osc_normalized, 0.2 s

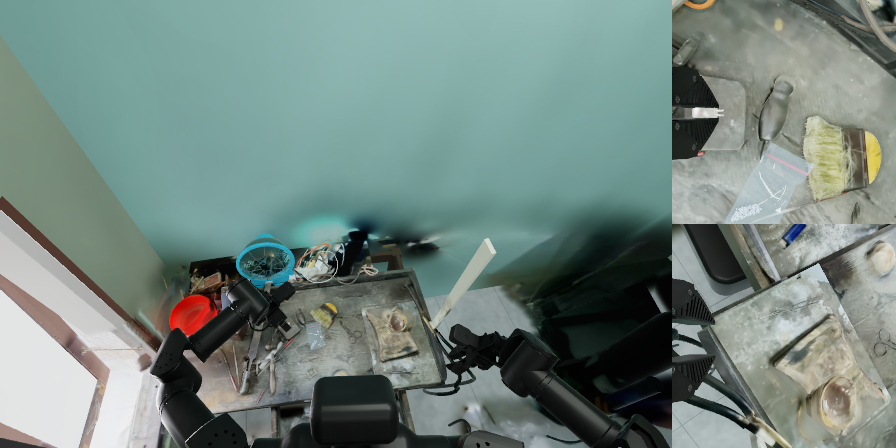R 300 -354 138, 15 31 -94, 91 -42 1, 29. L 488 215 45, 13 -14 -98, -76 -65 -1, 9. Camera -73 12 1274, 66 0 -75, -3 -100 -2

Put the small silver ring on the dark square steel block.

[0.000, 0.000, 0.000, 0.000, 0.000, 0.000, 0.45, -0.001, -0.001, -0.030, -0.003, 0.008, -0.021, 1.00]
